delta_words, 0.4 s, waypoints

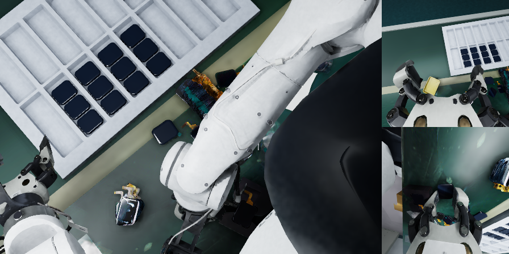R 14 1029 52, 1 98 -19, -91 8 40, 34. L -295 849 125, -45 56 69, 84 1 54, 120. Camera 1068, 0 98 21, 100 0 0

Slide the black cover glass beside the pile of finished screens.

R left 32 down 11 tipaway 1 ccw 2 tipleft 3 close 6
